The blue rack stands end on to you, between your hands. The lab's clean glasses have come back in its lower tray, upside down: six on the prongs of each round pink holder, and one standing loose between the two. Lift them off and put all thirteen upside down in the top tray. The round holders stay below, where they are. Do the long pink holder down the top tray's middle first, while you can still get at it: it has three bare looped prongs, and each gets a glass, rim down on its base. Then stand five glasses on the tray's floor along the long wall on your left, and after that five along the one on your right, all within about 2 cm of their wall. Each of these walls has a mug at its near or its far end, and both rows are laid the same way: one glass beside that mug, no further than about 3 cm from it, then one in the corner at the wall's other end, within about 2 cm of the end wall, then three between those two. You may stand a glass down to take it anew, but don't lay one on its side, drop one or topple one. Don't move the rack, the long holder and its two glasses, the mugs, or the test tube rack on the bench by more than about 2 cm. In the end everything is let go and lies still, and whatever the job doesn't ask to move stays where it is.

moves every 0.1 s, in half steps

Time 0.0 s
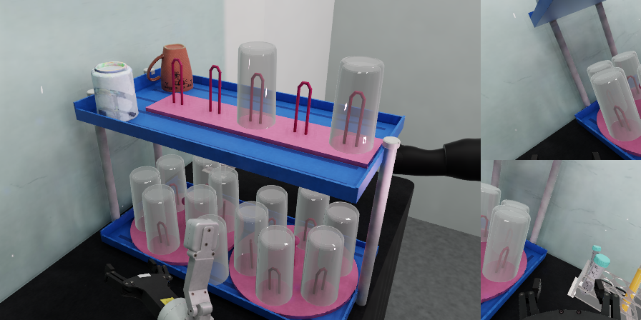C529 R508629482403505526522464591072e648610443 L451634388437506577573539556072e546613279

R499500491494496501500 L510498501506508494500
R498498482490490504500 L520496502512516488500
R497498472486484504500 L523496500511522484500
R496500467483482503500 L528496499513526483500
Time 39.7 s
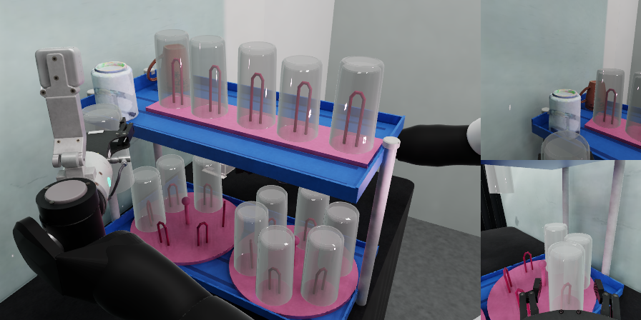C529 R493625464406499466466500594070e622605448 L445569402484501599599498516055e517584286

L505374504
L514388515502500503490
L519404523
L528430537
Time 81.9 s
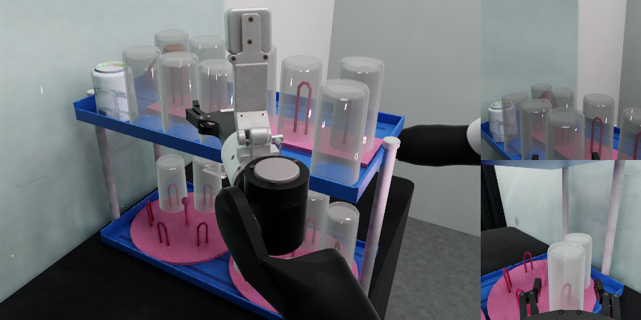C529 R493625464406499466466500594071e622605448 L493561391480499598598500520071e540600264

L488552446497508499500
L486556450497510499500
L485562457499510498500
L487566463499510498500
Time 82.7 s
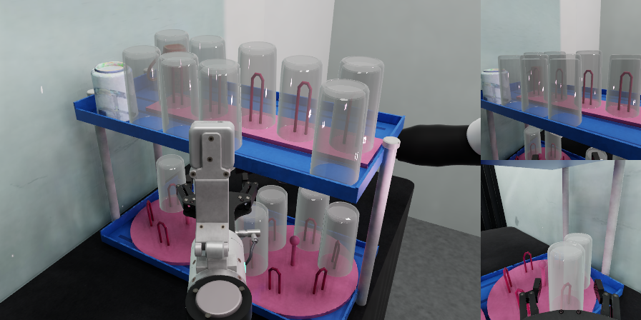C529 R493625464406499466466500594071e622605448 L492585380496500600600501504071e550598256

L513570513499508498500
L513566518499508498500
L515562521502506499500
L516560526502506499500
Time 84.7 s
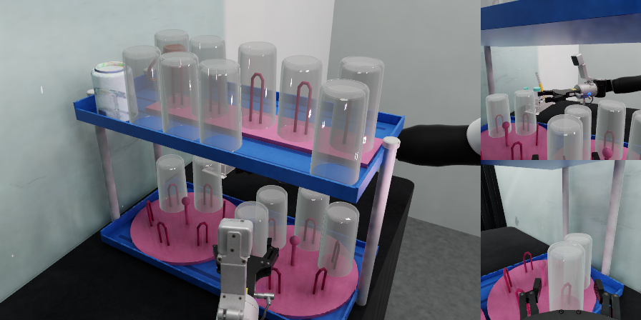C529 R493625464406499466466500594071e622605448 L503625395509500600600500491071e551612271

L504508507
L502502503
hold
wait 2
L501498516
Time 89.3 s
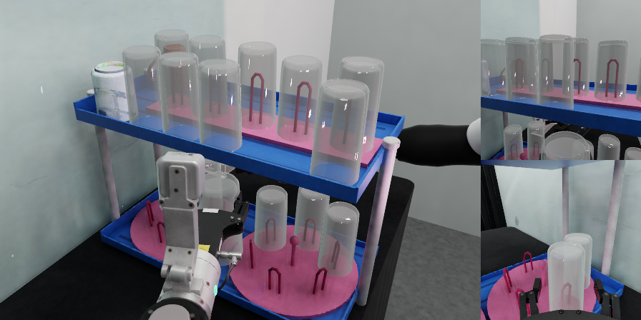C529 R493625464406499466466500594071e622605448 L491590380513498599599498487052e543600262

L485404457495500503490
L496390470
L499384479499502506490
L509382492
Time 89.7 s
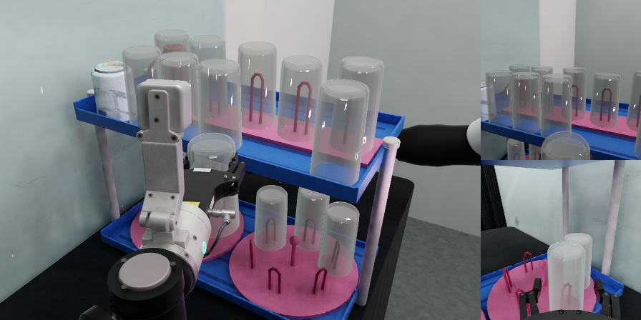C529 R493625464406499466466500594071e622605448 L491569375514501599599498486052e539592258

L513378499500502504490
L523396511
L529410520502502503490
L538436531
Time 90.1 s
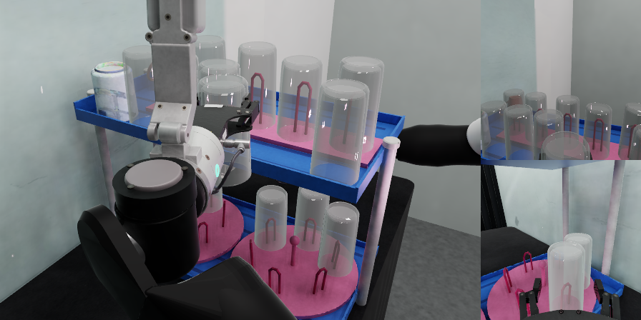C529 R493625464406499466466500594071e622605448 L495550378515501599599499485052e534587260

L540450539502504503490
L546470547
L548480551
L549498549
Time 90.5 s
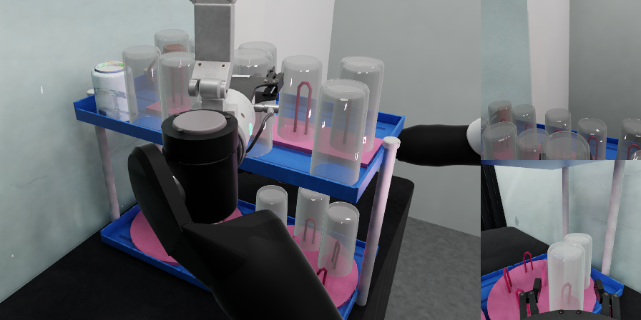C529 R493625464406499466466500594071e622605448 L504546387517501599599500483052e531589265

L543504544503504501490
L528506527
L519510519
L514518515
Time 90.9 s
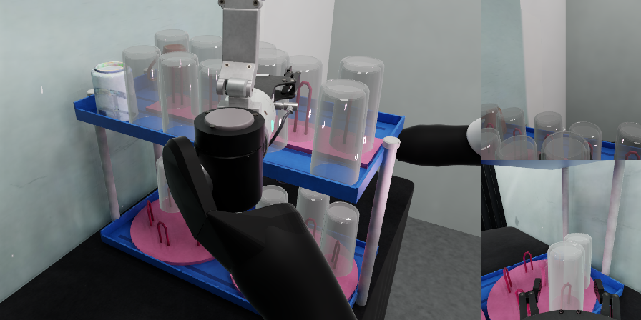C529 R493625464406499466466500594071e622605448 L509548393518500598598500482052e530591268

L513520513
L506518506
L502516503
L500514500
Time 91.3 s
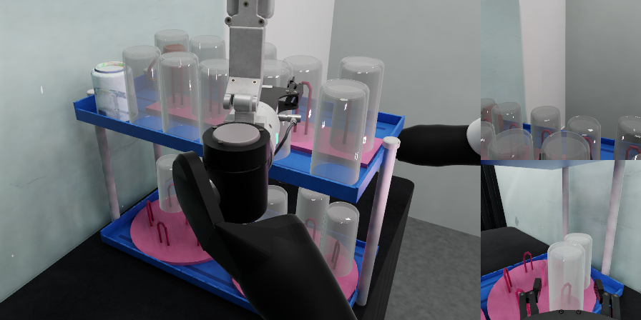C529 R493625464406499466466500594071e622605448 L510552394518500598598500482052e532593267

L500512500
L500512500
L500512500
L500510500
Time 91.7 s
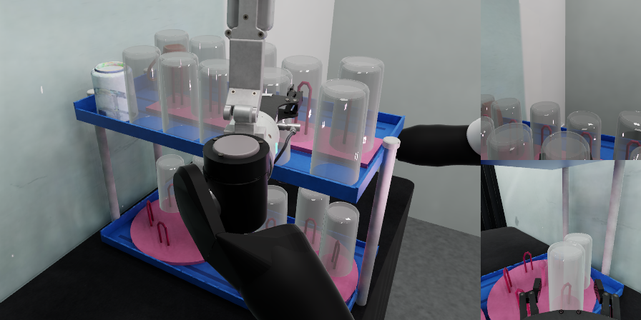C529 R493625464406499466466500594071e622605448 L510555394518500598598500482052e533594267

L500504500
hold
hold
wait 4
R494500499 L500502500499500498520
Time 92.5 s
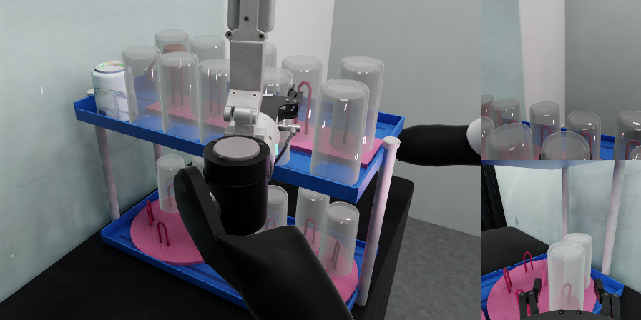C529 R493625464406499466466500594071e621605448 L510555394518500598598500482054e533594267

R489500497 L500502500499500498520
R485500495 L500498500500500500515
R484500493 L500496500
R481498493 L498496485
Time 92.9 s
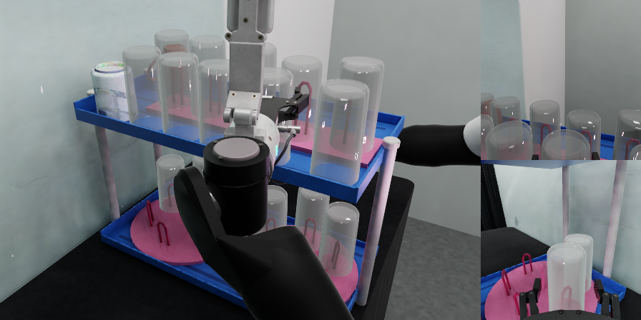C529 R490626463406499466466500594071e619604447 L510555394518500598598499482071e533593266

R477498493500502500500 L496496470
R475498494 L488498453
R474500492 L485500446
R472500493 L478502441
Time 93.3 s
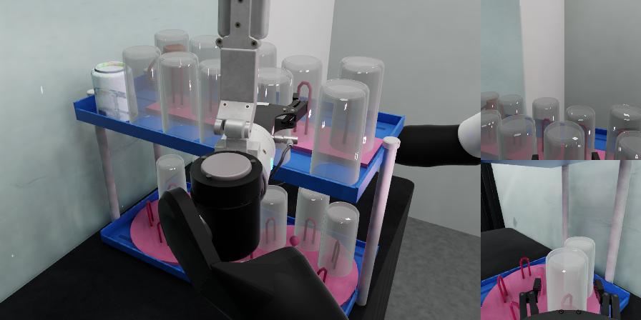C529 R485626461406500467467500594071e615603446 L508555384519500598598500481071e537591260

R472498493 L479504443
R483498496 L483502466
R486498497 L487502471
R486500497 L486500466
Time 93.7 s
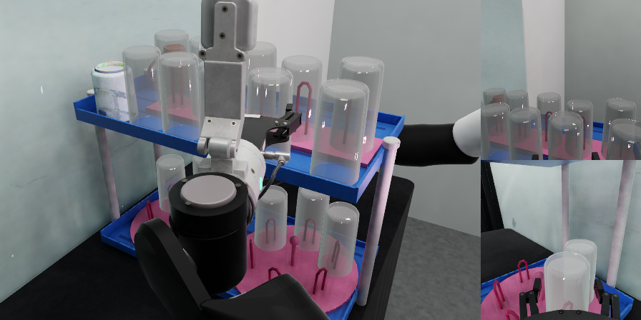C529 R482625460406500467467500594071e611602445 L506555376519500598598500481071e540589255

R485498495 L485500467
R490500499 L489500479
R491500501 L491500482
R493500500 L491500482
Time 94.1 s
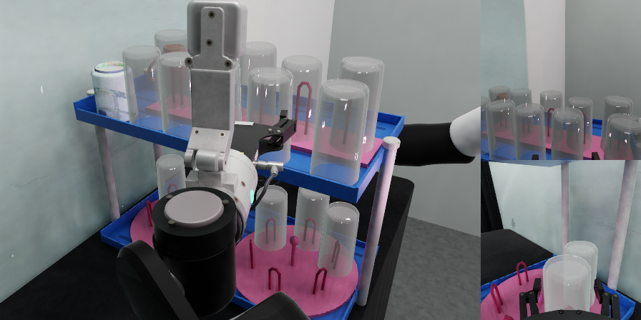C529 R480625459406499467467500594071e609602444 L503555372518500598598499482071e542589253

R492498498 L492498484
R492500498 L493498485
R493500497 L493500485
R494500499 L493500485
